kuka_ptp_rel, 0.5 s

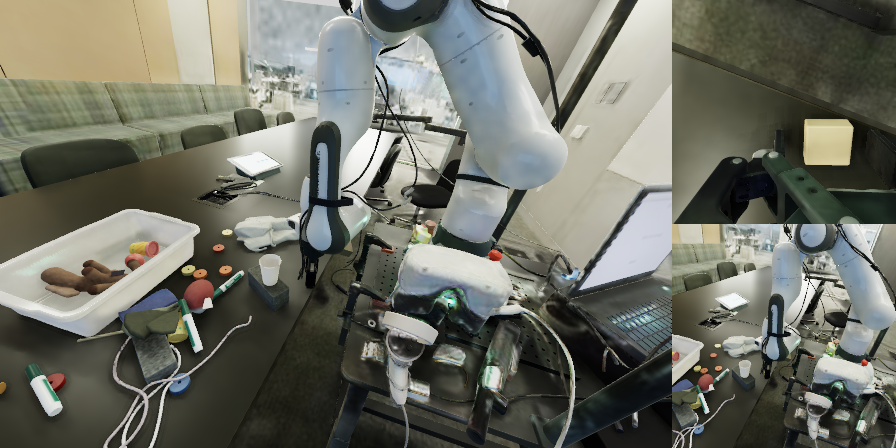R joints 5 40 6 -150 25 192 -35, 353 33 14, 0 0 -100, -33 94 0, 60. Camera 193 562 563, 17 -84 -52, -95 -28 15

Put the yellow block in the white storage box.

PTP_REL {A1 0.00, A2 -0.04, A3 0.03, A4 -0.09, A5 0.01, A6 0.04, A7 0.02}
GRIP(60.0)
